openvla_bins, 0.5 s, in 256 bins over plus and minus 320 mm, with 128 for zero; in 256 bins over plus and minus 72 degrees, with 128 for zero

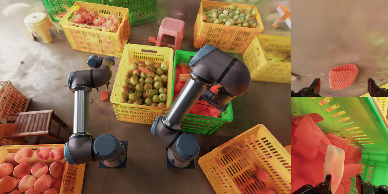R 367 -174 1278, -19 -21 96, -17 -95 -25, 48. L -399 -65 1491, 20 94 28, 96 -24 14, 87. Camera 1305, 2 -51 -86

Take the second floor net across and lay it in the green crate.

128 128 128 128 128 128 140 130 139 131 128 128 128 255
